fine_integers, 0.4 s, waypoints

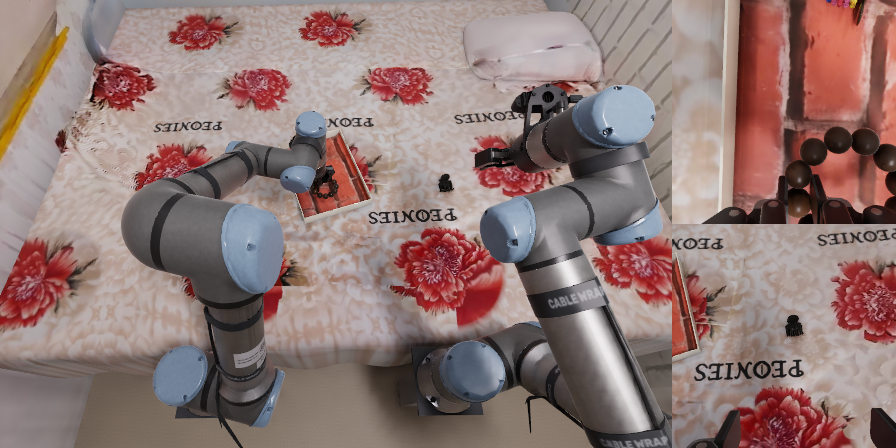R 375 -373 417, 46 -3 -89, -2 -100 2, 88. L 565 45 67, 8 3 -100, 37 -93 0, 18. Camera -85 -23 999, 49 0 -87, -1 -100 -1
37471,-37309,41674,30278,-195,7429,8758,56534,4489,6726,-30657,-5912,-1390,1831

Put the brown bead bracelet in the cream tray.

37473,-37309,41675,30278,-196,7429,8760,56359,4413,6323,-30681,-5815,-1390,1
